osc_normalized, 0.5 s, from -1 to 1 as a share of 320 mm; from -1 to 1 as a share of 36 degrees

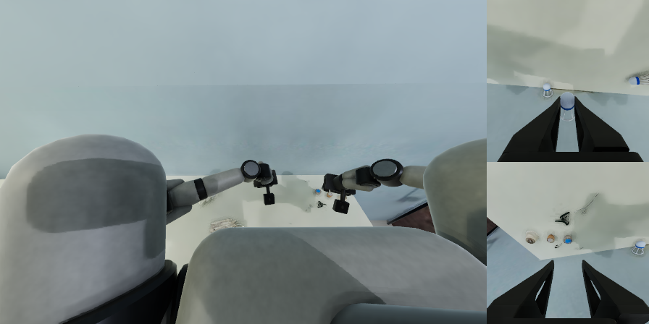R 403 -323 134, 36 -10 -93, 27 96 0, 47. L 457 -26 109, 41 5 -91, -13 99 -1, 21. Base. Camera 63 58 655, 70 1 -71, 0 -100 -1

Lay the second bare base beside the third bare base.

[0.000, 0.000, 0.000, 0.000, 0.000, 0.000, -0.07, -0.081, 0.419, 0.005, 0.007, -0.008, 0.095, 0.62, 0.000, 0.000, 0.000]
